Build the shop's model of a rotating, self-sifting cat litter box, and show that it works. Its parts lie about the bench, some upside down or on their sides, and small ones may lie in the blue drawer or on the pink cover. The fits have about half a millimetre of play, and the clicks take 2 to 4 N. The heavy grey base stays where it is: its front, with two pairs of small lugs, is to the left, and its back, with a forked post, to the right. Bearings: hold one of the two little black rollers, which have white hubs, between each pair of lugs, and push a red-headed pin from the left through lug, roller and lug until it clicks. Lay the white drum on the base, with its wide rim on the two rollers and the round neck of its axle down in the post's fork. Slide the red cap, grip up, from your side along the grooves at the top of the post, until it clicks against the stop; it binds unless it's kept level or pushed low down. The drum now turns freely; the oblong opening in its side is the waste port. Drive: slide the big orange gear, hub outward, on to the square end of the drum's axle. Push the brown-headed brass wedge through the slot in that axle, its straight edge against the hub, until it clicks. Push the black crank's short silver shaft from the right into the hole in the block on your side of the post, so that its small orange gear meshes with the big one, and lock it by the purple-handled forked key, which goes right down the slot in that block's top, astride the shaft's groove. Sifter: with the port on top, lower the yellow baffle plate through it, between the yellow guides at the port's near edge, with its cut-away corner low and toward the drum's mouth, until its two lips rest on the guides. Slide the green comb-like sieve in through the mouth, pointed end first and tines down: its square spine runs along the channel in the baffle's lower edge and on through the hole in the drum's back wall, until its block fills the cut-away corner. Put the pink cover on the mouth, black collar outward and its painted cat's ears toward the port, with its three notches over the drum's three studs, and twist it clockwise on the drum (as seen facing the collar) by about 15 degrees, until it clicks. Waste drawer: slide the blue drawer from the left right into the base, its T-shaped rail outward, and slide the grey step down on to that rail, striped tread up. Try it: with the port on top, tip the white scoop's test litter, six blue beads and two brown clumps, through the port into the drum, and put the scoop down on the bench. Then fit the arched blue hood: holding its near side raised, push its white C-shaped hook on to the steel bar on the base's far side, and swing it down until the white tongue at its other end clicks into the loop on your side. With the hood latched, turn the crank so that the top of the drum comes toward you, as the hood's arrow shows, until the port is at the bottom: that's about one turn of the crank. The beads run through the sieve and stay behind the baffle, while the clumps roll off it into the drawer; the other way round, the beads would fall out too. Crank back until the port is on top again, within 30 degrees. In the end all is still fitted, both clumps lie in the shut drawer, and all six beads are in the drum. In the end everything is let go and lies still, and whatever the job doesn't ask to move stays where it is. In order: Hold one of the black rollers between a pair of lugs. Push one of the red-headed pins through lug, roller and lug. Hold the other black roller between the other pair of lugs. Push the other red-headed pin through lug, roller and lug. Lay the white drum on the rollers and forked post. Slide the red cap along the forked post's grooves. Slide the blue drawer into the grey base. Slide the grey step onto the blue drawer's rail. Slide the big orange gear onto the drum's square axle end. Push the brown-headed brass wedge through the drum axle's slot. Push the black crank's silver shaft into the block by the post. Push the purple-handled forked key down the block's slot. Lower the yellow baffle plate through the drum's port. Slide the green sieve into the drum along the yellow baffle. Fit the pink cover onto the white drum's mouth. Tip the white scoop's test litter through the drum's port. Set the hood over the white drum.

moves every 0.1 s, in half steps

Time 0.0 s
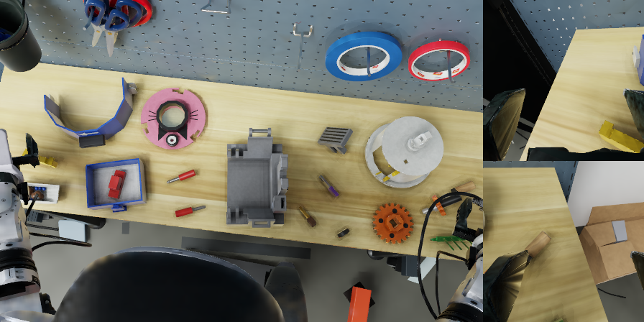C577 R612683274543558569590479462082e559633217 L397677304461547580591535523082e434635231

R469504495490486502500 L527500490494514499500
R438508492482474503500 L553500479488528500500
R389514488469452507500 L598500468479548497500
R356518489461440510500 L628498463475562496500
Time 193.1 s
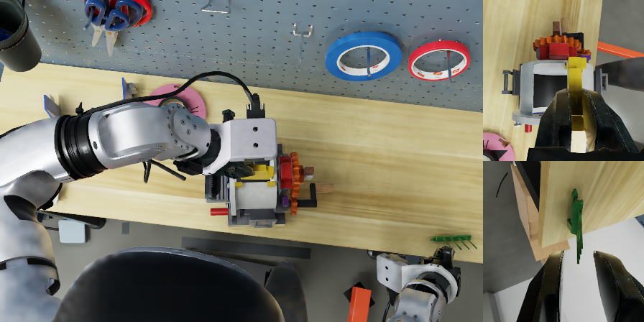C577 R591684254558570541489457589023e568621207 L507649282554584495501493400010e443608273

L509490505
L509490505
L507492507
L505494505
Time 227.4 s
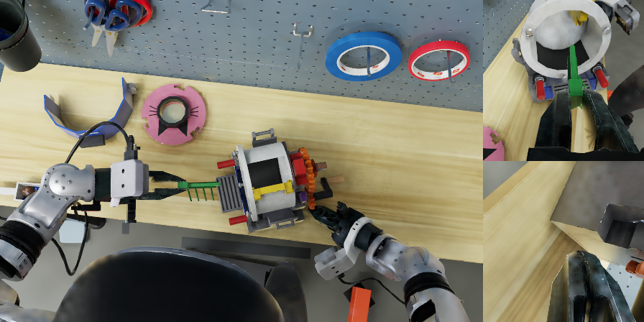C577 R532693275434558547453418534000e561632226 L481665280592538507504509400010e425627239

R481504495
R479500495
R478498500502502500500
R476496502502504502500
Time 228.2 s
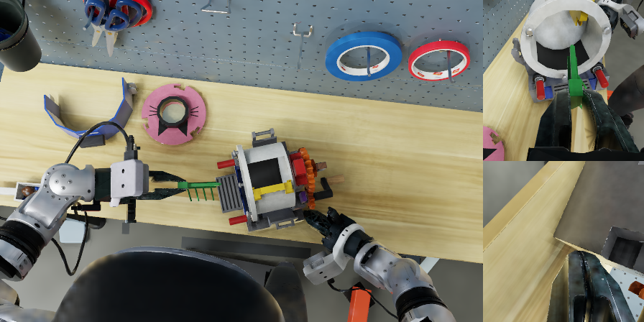C577 R530695273439561551451421537000e560632221 L481665280592538507504509400010e425627239

R457492497502504510500
R452492494502502510500
R450492494502502512500
R450492492500502512500
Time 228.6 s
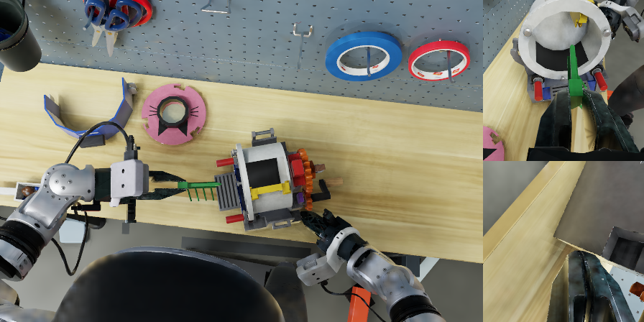C577 R528695273443561555453421539000e560633218 L481665280592538507504509400010e425627239

R450490492500502512500
R448490490500500512500
R452488494502498512500
R459490495502496512500
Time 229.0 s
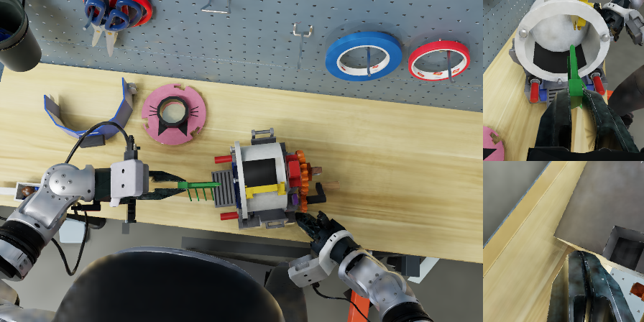C577 R526695272445561557454421541000e558634216 L481665280592538507504509400010e425627239

R463490496500494512500
R465490496500494512500
R465490496500494512500
R465490496502494512500
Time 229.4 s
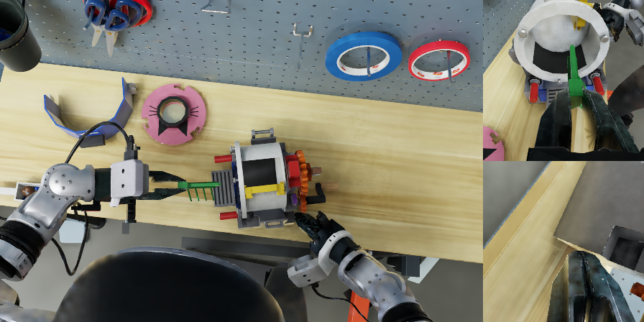C577 R526695272445561557455421541000e558634216 L481665280592538507504509400010e425627239

R465490496502494512500
R465490496502494510500
R459488495502494510500
R454488493502494512500
R448488492502494512500
R446488491500492512500
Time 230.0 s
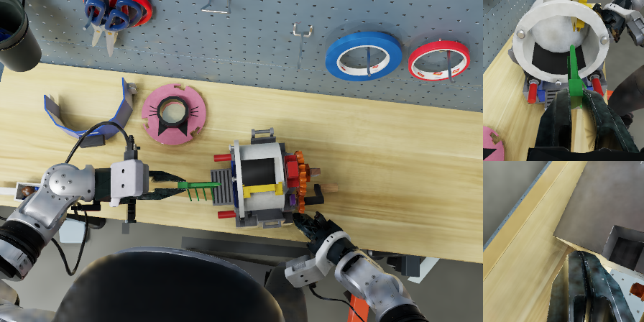C577 R525695272446561557455421541000e558634215 L481665280592538507504509400010e425627239

R446486491502492512500
R446486491502492512500
R452486492502492512500
R456488493502492512500
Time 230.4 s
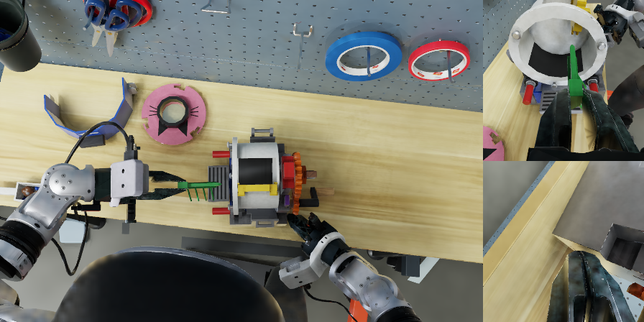C577 R523695272445561557455421541000e557634214 L481665280592538507504509400010e425627239

R458488493502492512500
R461488494502492512500
R461488494502492510500
R463488494502492510500
R463488494502492512500
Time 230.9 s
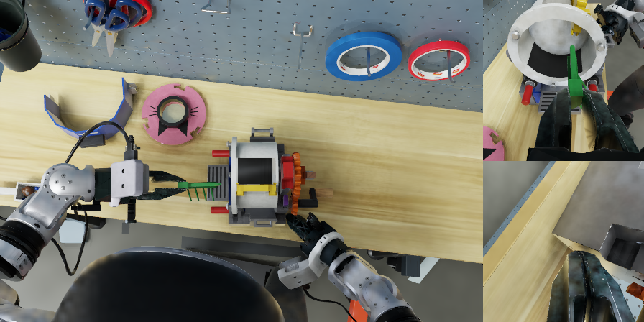C577 R522694272445561557455421541000e557634214 L481665280592538507504509400010e425627239

R463490494502494512500
R463490494502494512500
R473492496501496508500
R483496497501496506500
R489498498501498504500
R494500499500500502500
R502496488 L506500501505502503491
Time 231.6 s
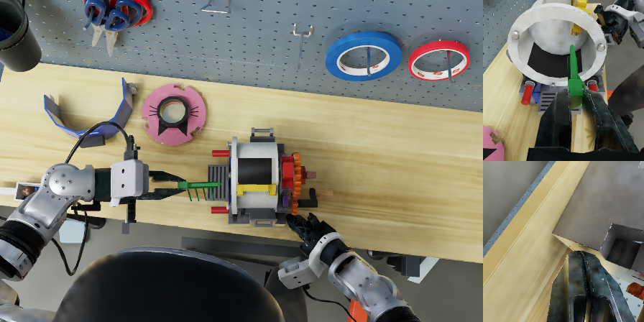C577 R523695271445561557455421541000e558634214 L481665280592538507504509400010e425627239

R511492478 L510502500511502504491
R536480472503504491540 L514506498515504506491
R556472473507508483540 L515506495517504505491
R558450470518514471534 L519506493517506503491
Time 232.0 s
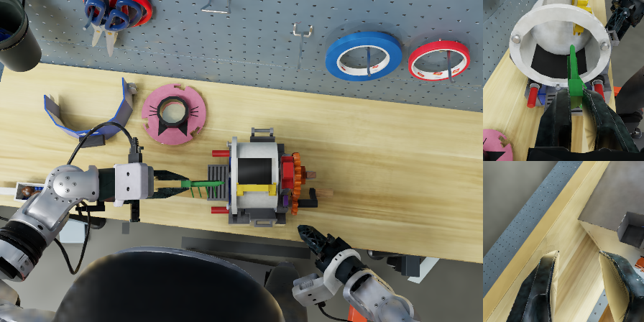C577 R531693264452566558450425544036e561629208 L483666280591540510503517401010e426627239

R550434472526518463514 L519506493517506503491
R543408525549506488500 L519506495512504502491
R543390580567492515500 L519504495509504503491
R528406595568484544500 L521502494
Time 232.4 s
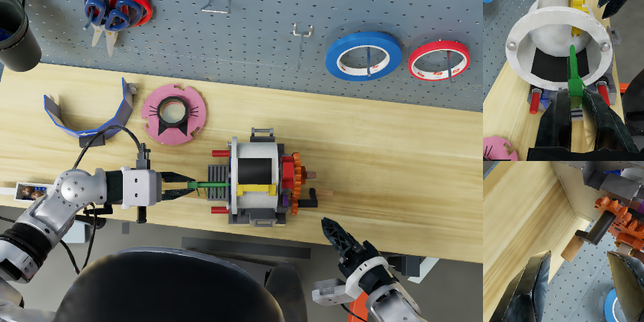C577 R539677269454547575449417521044e564624204 L485666280591540511502524403010e426628239

R510434573556480560500 L521502494
R489464546539480563500 L522500496
R477486522524480559500 L522500496
R478500504511484543500 L522500496
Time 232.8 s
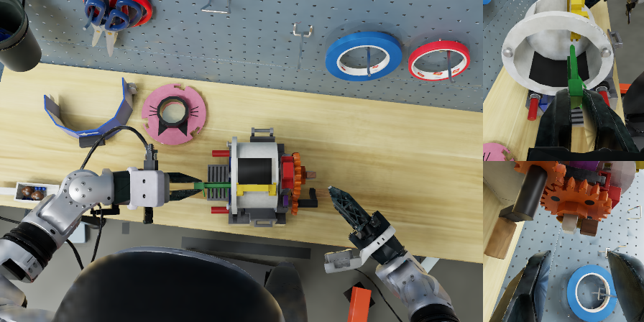C577 R537668280436506576481402492044e562631217 L488666280591541511501524403010e427629239

R486504500507488529500 L522500496
R493506493502494514500 L518500497
R493506495499498506500 L512500498
R495504495 L510500496
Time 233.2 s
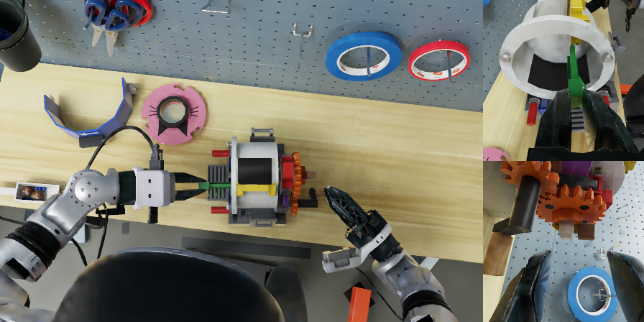C577 R536669280433499574490401489044e559633222 L489667280591541511501524403010e428629240

R493502497 L508500497
R494500499 L508500497
R494500499 L508500497
R496500499 L506500497
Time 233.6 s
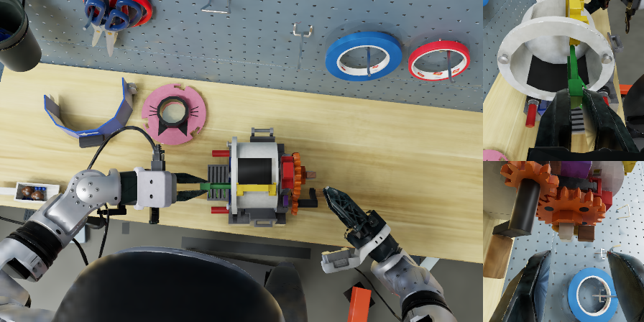C577 R535669280433498574491401489044e559633222 L490667280591541511501524403010e428629240

hold
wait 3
L504500499
L506500501
L508500501
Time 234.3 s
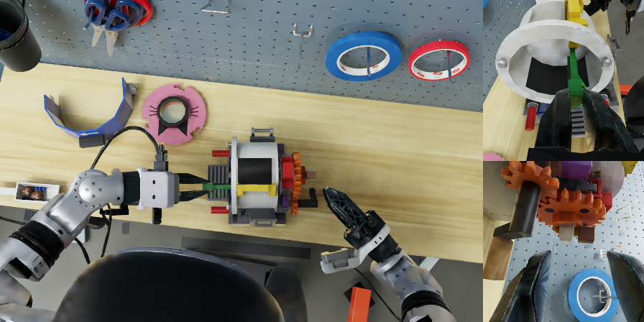C577 R535669280433498574491401490044e559633222 L491666280591541510500524403010e428630240

L508500501
L508500499
L508502499
L512500500
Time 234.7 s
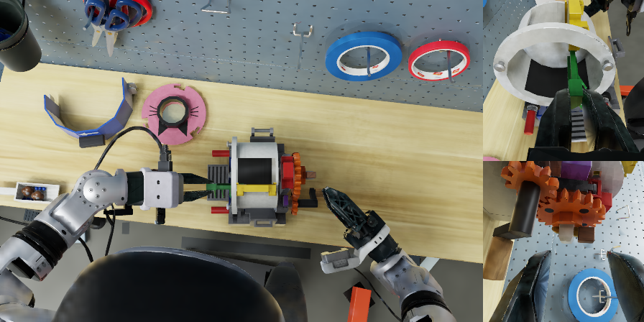C577 R535669280433498574491401489044e559633222 L492667280591541510500524403010e429630240

L514500500
L516500499
L518500499
L512500500
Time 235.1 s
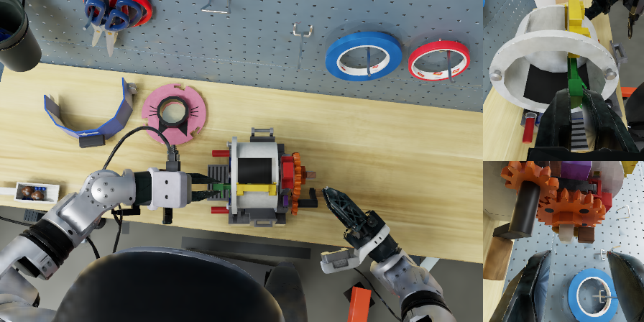C577 R535669280433498574491401489044e559633222 L495667280591541510500524403010e430631240

L512500500
L514500500
L512500500
L512500500
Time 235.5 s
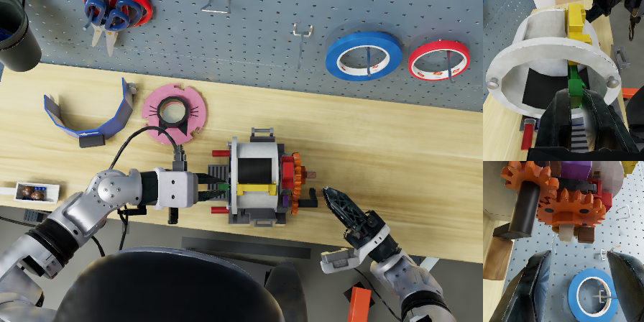C577 R535669280433498574491401489044e559633222 L497667280591541510500524403010e431632241

L514500500
L512500498
L512500500
L514500500
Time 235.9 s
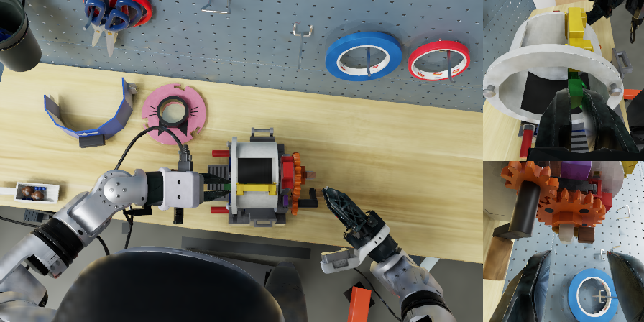C577 R535669280433498574491401489044e559633222 L500667280591541510500524403010e432632241

L512500500
L510500498
L510498500
L512498500
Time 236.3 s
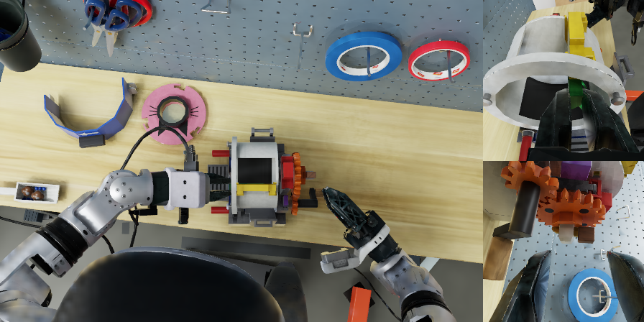C577 R535669280433498574491401489044e559633222 L501667280591541510500524403010e433633242

L512500500
L508500499
hold
hold
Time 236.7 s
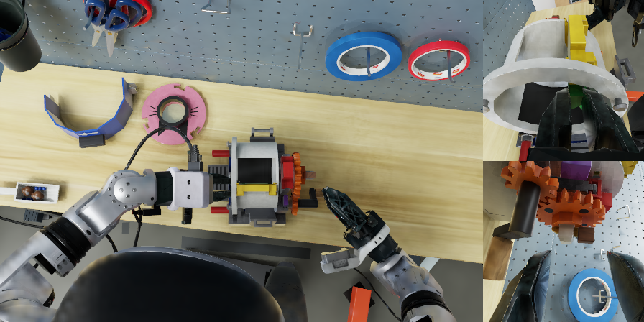C577 R535669280433498574491401489044e559633222 L502667280591541510500524403010e433633242

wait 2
L500500502500500500514
hold
L496500501
L492502499500500500492
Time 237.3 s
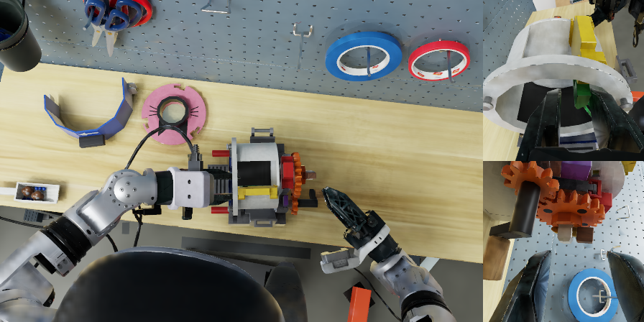C577 R535669280433498574491401489044e559633222 L503667280591541510500524403020e433633242

L486502500500500500491
L482502501502500500494
L482502501
L480500501
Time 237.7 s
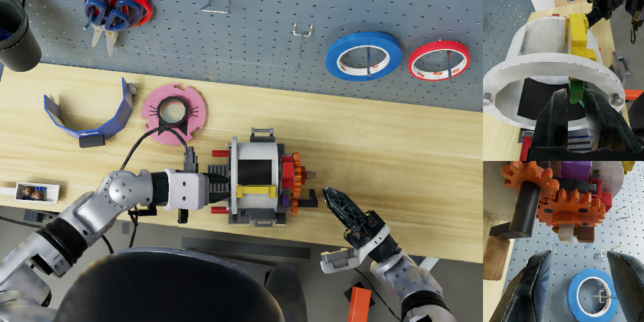C577 R535669280433498574491401489044e559633222 L501667279591541510499526403013e432632242

L478500502
L480498501
L486498502
L492498503
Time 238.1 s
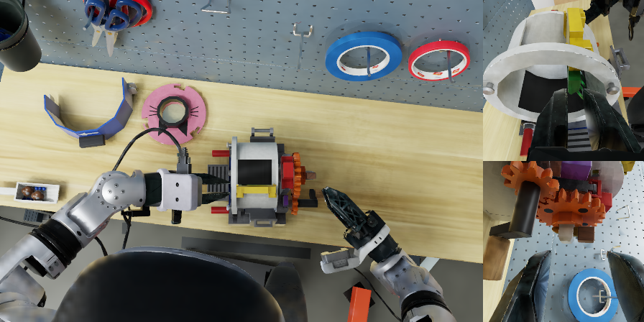C577 R535669280433498574491401489044e559633222 L499667279591541510499526403013e431632241

L494498503500498498487
L494500503500498500487
L494500503
L494500503
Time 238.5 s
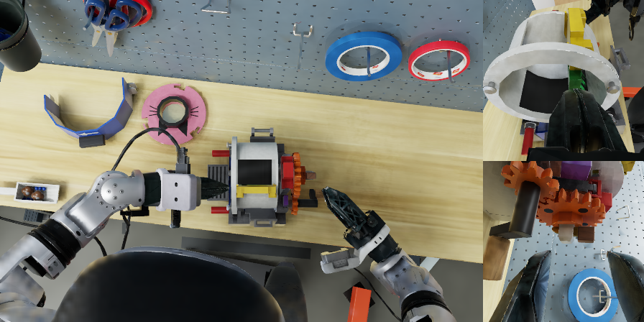C577 R535669280433498574491401489044e559633222 L498667279591541510499526404000e431632241

hold
hold
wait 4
L504500499
L508500501
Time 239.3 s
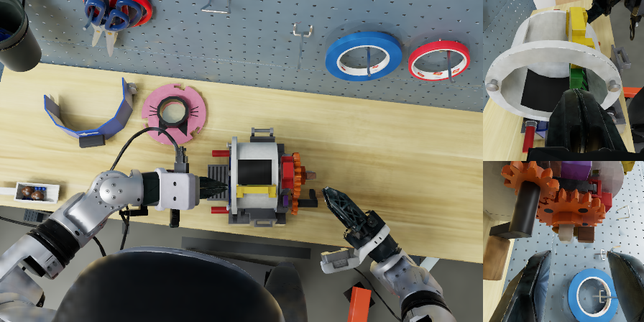C577 R535669280433498574491401489044e559633222 L498667280591541511500526403000e431632241

L512500500
L516500499
L518498497
L518498497502502498500
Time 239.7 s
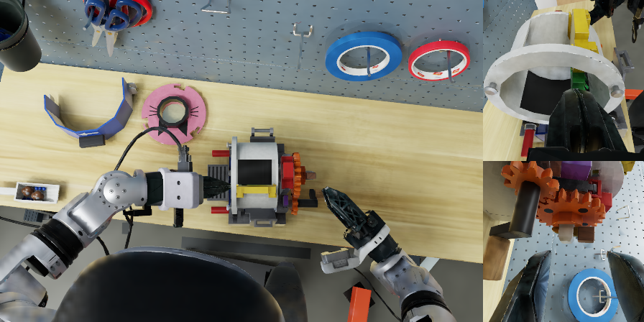C577 R535669280433498574491401489044e559633222 L499667280591540511501525403000e432632241

L518498497
L516500497
L512500498
L508502499
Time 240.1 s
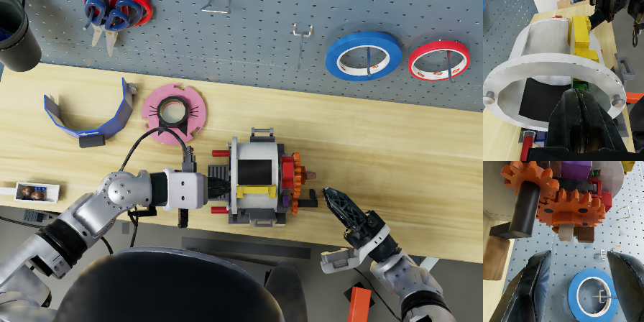C577 R535669280433498574491401489044e559633222 L501666280591539511501525403000e433633241

L506500499
L506500499
L506500497
L506500497
L504500499
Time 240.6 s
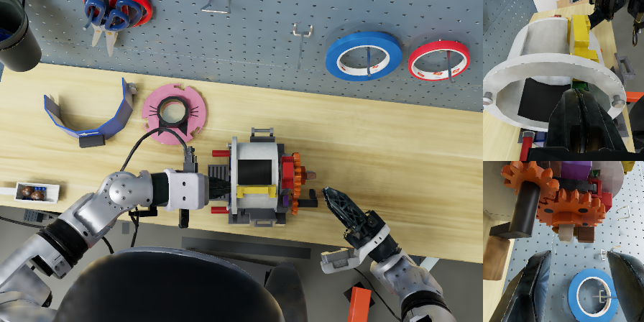C577 R535669280433498574491401489044e559633222 L501667280591540511501525403000e433633241

L504498499
hold
hold
R504500497496500501491 L496496499
R509500494494502499491 L488494498
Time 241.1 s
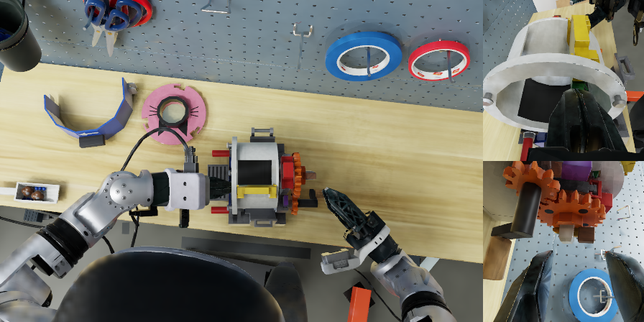C577 R535669279433499574491401491039e560633221 L501667279591540511500526403000e432633241

R515498492488504500495 L482492499
R523494490484508501500 L476492500
R523496492480510503500 L460494513508504513500
R521498494478512504500 L445496521518512525500
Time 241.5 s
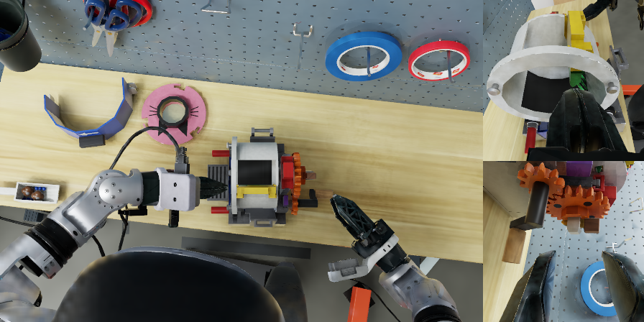C577 R539670276436508576491400503037e562630217 L496666280590544510496529404000e430630242

R516506499476516502500 L445512537535522543540
R511514504476520500500 L453528548547530555540
R508516509476522500500 L458540553553534562540
R510518511476522500500 L452550552551534567540
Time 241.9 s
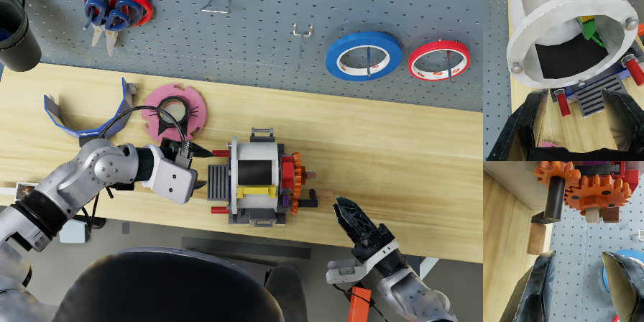C577 R541674276445522580492403521037e563629212 L490669288574566510467549420052e429626249

R508520509476522500500 L450550555552534569537
R508520509476522500500 L448548557552534569522
R508522509473524498500 L448546557552532569507
R508522509473524498500 L448544557552532569500
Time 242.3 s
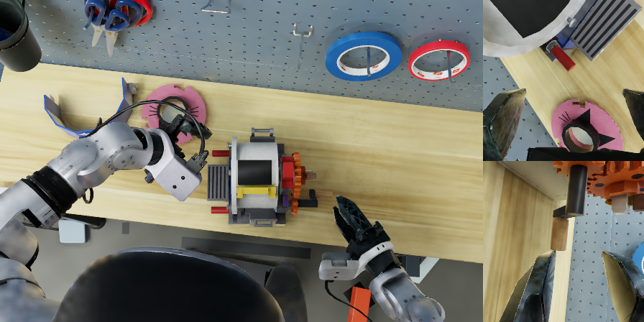C577 R542679276456537582494408538037e562629209 L483677297547586521431550448081e432624256

R506518509478522500500 L451542561553534566500
R506516509482518499500 L449540563556534568500
R505510507486514500500 L448538565556534568500
R505506505490510500500 L448536565558532568500
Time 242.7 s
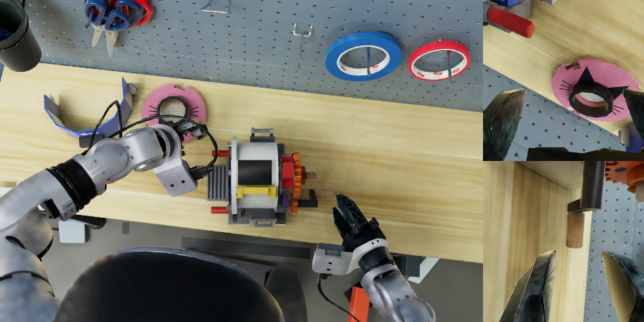C577 R543683277464547581498413549037e561630207 L476684307520589542406530481081e437624260

R503500504496506501500 L451530563550530561500
L456524556545526553500
R500496502 L463514545535518541500
R500496502 L469508533525512528500
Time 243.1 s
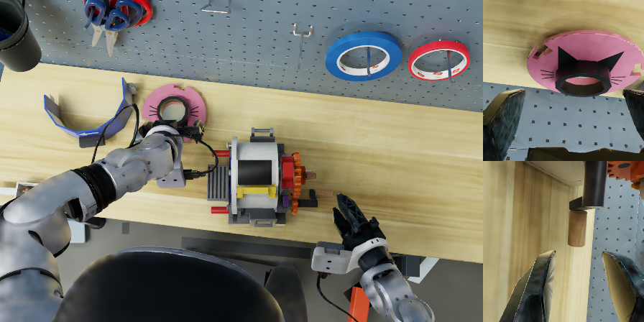C577 R543683277465548581499414551037e561630207 L471689314505580560400505502081e442626262

R500496502 L478500524515504516500
L484496517508500509500
L488494512505498505500
L490494512
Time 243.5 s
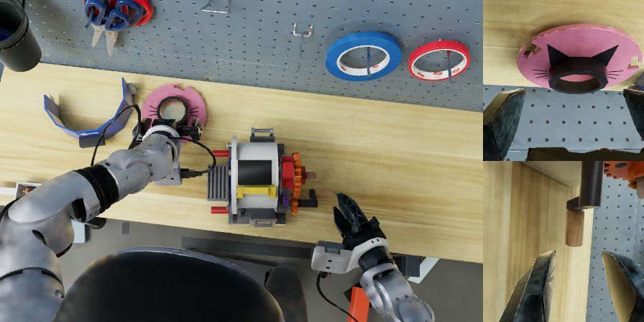C577 R543683277466547581499414550037e561630207 L470690315503578562400501504081e443626262

L492494511
L489494510
L493496507
L495498505
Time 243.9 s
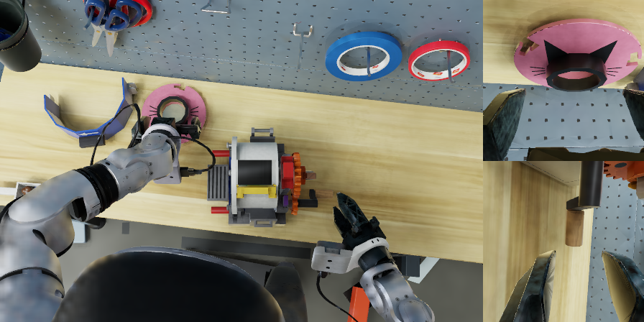C577 R543683277466547581499414550037e561630207 L470689316502578563400500504081e443626262

L495498505
hold
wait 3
R495504507 L499510508
R490506512 L499520516
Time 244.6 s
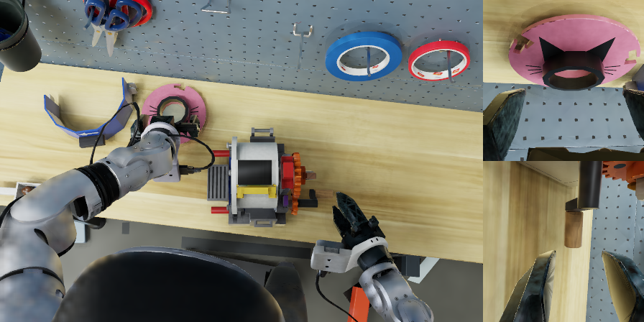C577 R542683278466547581500413550037e560630207 L469690317502577564400500503081e444626262

R488510512 L498528523
R489512508 L495528519
R491510506 L492526515
R494508503 L491518508
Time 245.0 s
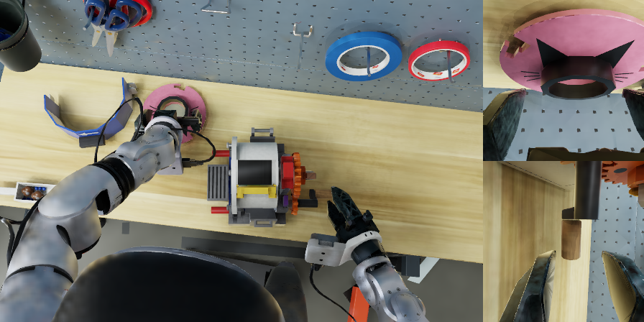C577 R541684280466547582501413550037e559632208 L470694321502577564400501502081e451627263

R492508503 L493514505
R491510506 L497512505
R489510508 L501512504
R489510508 L498508502
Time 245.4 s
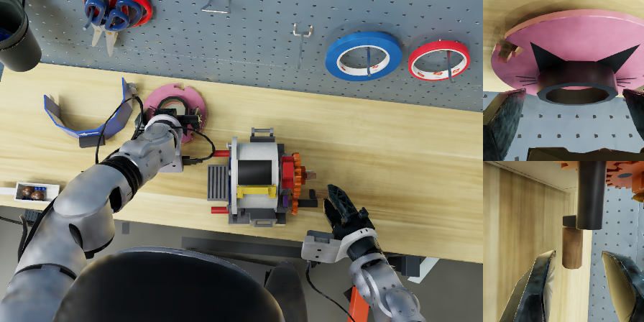C577 R539684281466547582501413550037e558633210 L469695322501577564400500502081e455628264

R489510508 L496504501
R491510508 L500504498
R494508503 L504504497
R496504501 L502502498
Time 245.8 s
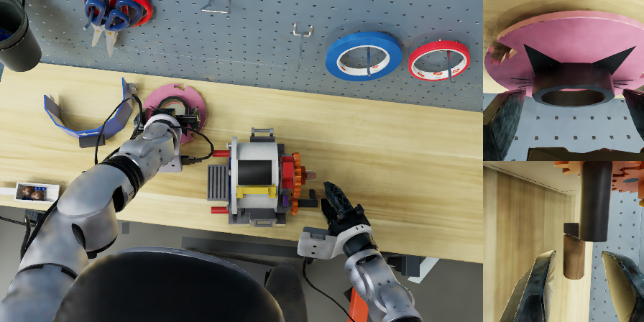C577 R538685282466547582501414550037e557634211 L469696323501577564400500502081e455628264

R498502498500498498473 L502500498500504500460
R498502498500498498473 L504500497500502500460
R496502499500498500486 L500502498500500500460
R496500499500498500494 L499504496500500500460
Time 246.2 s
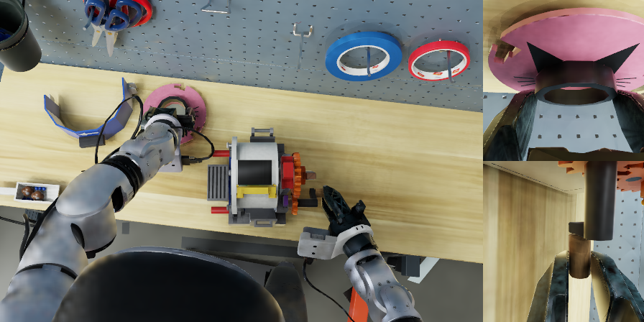C577 R538686282466547581501414550015e557634211 L469696323502577564400500503060e455628264

R496500501500498500494 L500504498500500500460
R496500501500498500494 L500502498498500500460
R496500501500498500504 L497504496
L499502496
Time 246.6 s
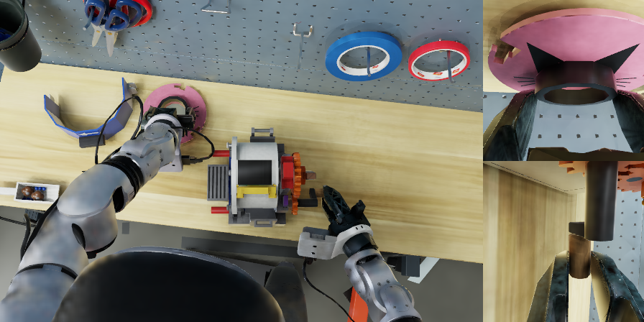C577 R538686282467547581500414550015e557634211 L469696323502576564400500503060e455628264

L497502496
hold
hold
hold
L500496498
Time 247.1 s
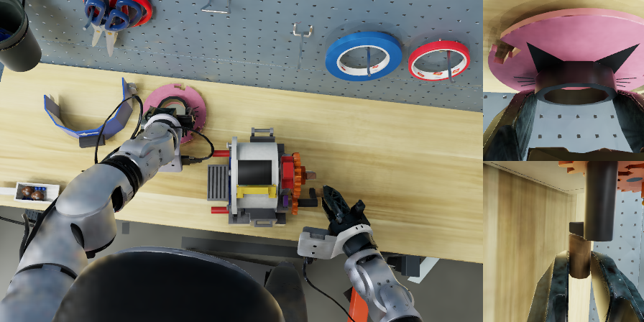C577 R538686282466547581500414550015e557634211 L469695323502577564400500503060e454627264

L500490500
L502478498500498498490
L504470497499496494490
L514450484491486481490
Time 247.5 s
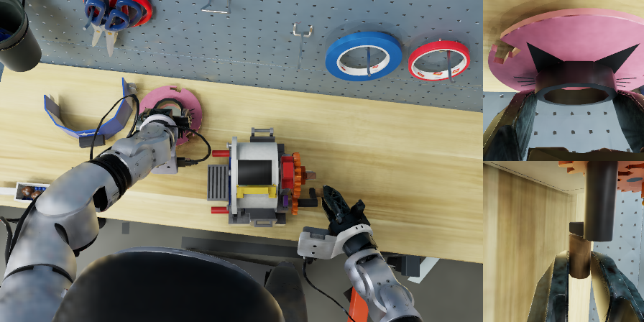C577 R538686282466547581500414550015e557634211 L467693321501579562400499502060e448626264

L523436468481476473490
L533428444469464456490
L545426428459456446490
L546420422454450441490
